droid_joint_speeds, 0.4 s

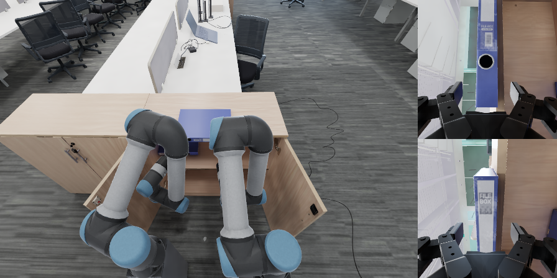R joints -175 -31 136 -285 -87 90, 494 -55 426, 99 15 0, 0 0 -100, 65. L joints -203 -30 139 -288 -93 90, 500 169 429, 90 -44 0, 0 0 -100, 64. Camera -126 -38 1229, 64 4 -76, 3 -100 -3

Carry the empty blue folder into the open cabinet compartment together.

[0.00, -0.07, -0.20, 0.27, -0.01, 0.00, 0.29, 0.09, -0.08, -0.21, 0.29, -0.10, 0.00, 0.30]
